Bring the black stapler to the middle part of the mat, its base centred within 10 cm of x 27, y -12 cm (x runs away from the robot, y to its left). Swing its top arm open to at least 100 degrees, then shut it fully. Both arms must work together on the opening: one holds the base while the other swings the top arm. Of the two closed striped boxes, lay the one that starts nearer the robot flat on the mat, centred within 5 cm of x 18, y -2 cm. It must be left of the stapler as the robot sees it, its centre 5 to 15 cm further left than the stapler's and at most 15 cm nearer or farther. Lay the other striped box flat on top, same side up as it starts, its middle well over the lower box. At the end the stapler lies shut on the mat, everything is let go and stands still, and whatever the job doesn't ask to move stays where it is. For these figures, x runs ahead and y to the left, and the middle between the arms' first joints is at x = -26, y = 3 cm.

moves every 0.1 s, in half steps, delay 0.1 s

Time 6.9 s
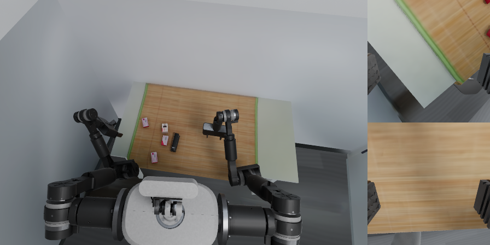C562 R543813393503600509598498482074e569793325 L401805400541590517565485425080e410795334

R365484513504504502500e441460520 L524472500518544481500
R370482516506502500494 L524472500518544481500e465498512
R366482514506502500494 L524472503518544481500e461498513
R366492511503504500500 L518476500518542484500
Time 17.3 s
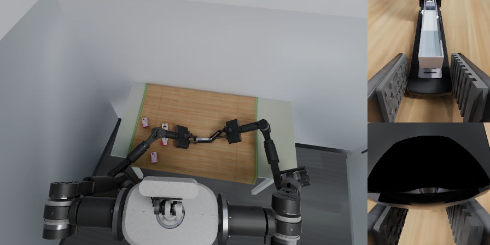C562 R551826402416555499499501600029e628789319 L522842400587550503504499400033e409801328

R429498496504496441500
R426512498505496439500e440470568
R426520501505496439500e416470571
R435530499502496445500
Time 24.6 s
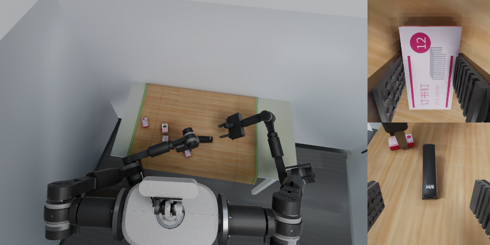C562 R555812401424565498497500600068e633784322 L505843381500600500596500528036e430783341

L500500500500500500513
hold
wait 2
L500484500
L500468500
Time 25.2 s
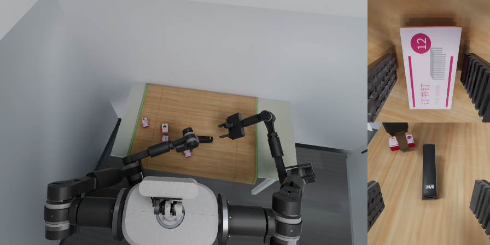C562 R555812401424565498497500600068e633784322 L505843381500600500596500528052e430783342

L488436511
L473408521
L442428549
L413458571
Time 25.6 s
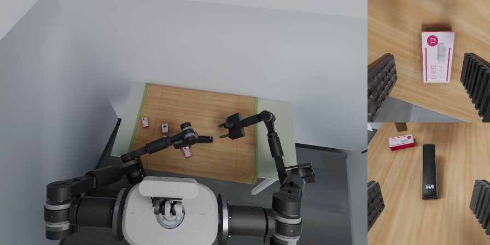C562 R555812401424565498497500600068e633784322 L503831382500600500596501528052e429781344

L396480581500500500500
L394486583
L391490582501500502505
L392490580501500502505
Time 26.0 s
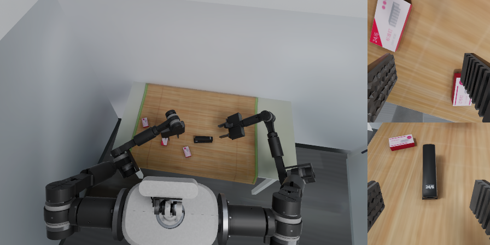C562 R555812401424565498497500600068e633784322 L481825399500600499596500527054e414779352

L392492580e417476539
L391490582500500500500e418472537
L387488584
L390490581
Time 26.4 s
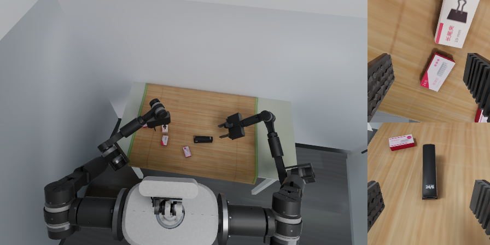C562 R555812401424565498497500600068e633784322 L462823413500600499597500525057e400775359

L392494580501500502500
L393498578
L417520560
L441542542
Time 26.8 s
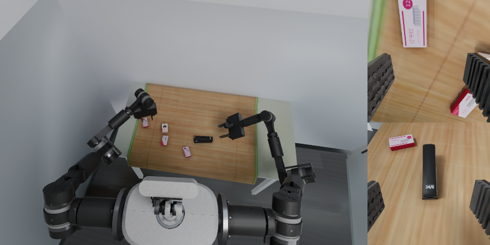C562 R555812401424565498497500600068e633784322 L441823429500600500597500524057e389769364

L471542518
L490532504
L500516500
L500506500
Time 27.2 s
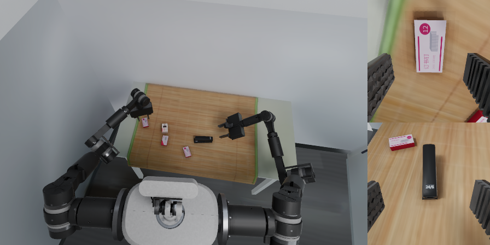C562 R555812401424565498497500600068e633784322 L434830434500600500597500525057e386768364

hold
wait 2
L501516502500502500500
L501532502
L502552499
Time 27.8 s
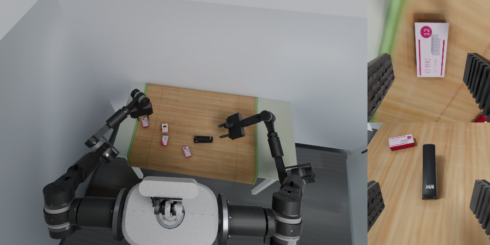C562 R555812401424565498497500600068e633784322 L433832435500600500597500525057e386769363

L502564499
L500550497
L500532497
L502514499500502500460
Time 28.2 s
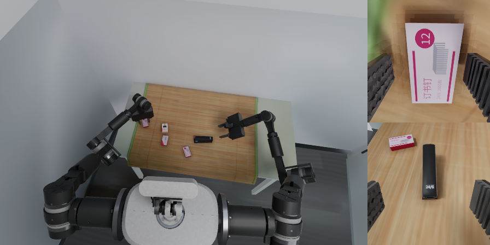C562 R555812401424565498497500600068e633784322 L433843435500600500597500525057e388771362

L502504499500502500460
L500500500500500500460
L500500500500500500465
L500500500500500500465
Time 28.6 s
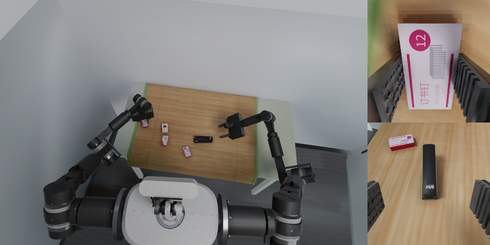C562 R555812401424565498497500600068e633784322 L433844435500600500597500524036e388771362

L500500500500500500465
L500482500
L500464500
L522442486
L544426469
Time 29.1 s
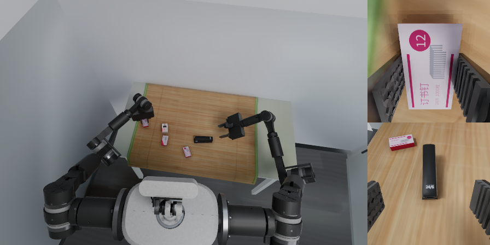C562 R555812401424565498497500600068e633784322 L434839434500600500597500524036e388772362

L576454447
L601486430502498499490
L610502416
L613500416
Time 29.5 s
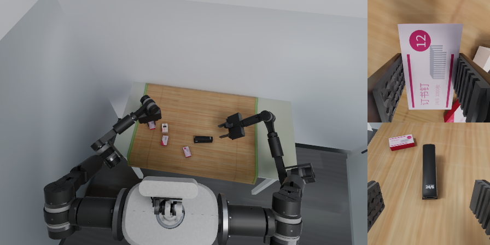C562 R555812401424565498497500600068e633784322 L450831423500600501597500526036e394774360

L613502416
L613502416499500498490
L612500415
L612498415499500498490
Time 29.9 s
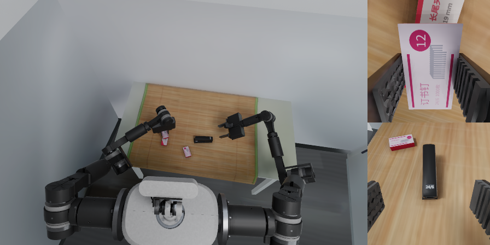C562 R555812401424565498497500600068e633784322 L472831406500600500596500527036e407779354

L613498416
L613498416502500499490
L606504420502498499490
L598508424
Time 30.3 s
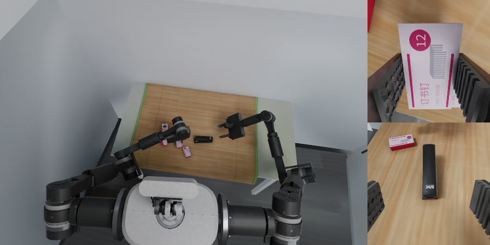C562 R555812401424565498497500600068e633784322 L494832390500600501596500528036e422781348

L563524450
L530540476
L506538492
L502524496
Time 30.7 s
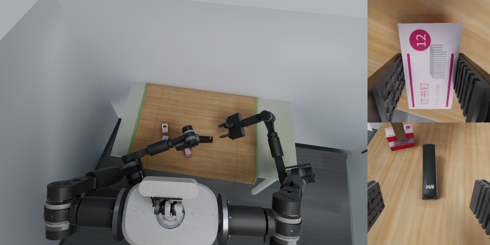C562 R555812401424565498497500600068e633784322 L505837381500600500596499528036e430781343

L500512500498500501517
L498504501498500501517
L498500501500500500513
hold
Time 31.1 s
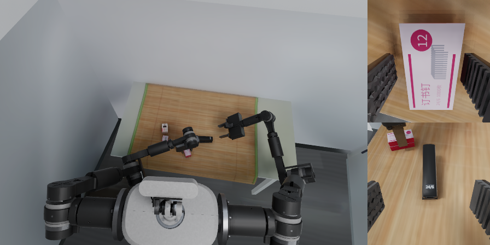C562 R555812401424565498497500600068e633784322 L505840381499600500596501529052e430782342

hold
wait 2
L500480500
L500460500
L486422505500500500514
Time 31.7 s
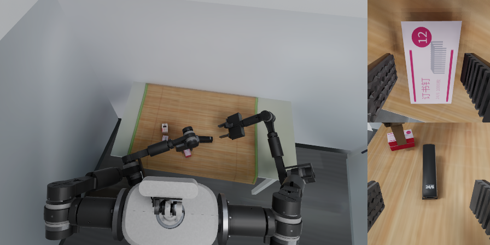C562 R555812401424565498497500600068e633784322 L505838380500600500596500528052e430782343

L470392511502500499514
L456400517502500499515
L445418519502500499510
L458446516502498499507
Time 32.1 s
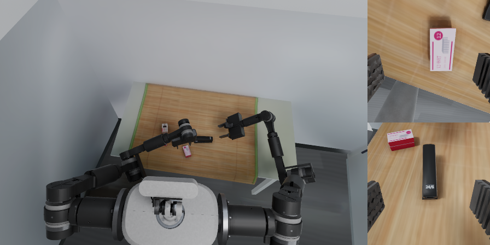C562 R555812401424565498497500600068e633784322 L498818382500600500596500527074e428778347

L474468513
L488486505e485490516
L496496501e489492512
L497498503
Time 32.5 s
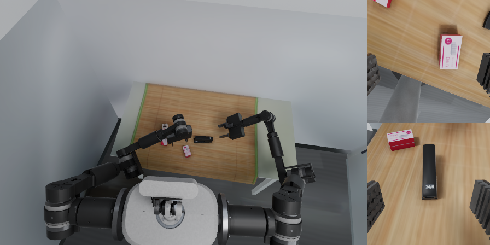C562 R555812401424565498497500600068e633784322 L494812383500600500596500528079e424777350

hold
hold
hold
hold
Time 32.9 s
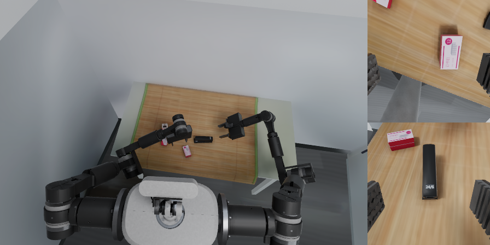C562 R555812401424565498497500600068e633784322 L493812383500600500596500528079e424777351

hold
hold
hold
hold
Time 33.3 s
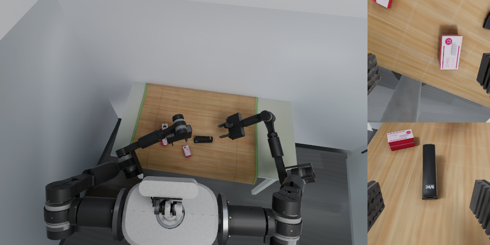C562 R555812401424565498497500600068e633784322 L493812383500600500596500528079e424777351

hold
hold
hold
hold
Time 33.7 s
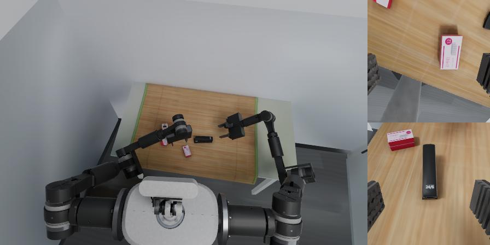C562 R555812401424565498497500600068e633784322 L493812383500600500596500528079e424777351

done
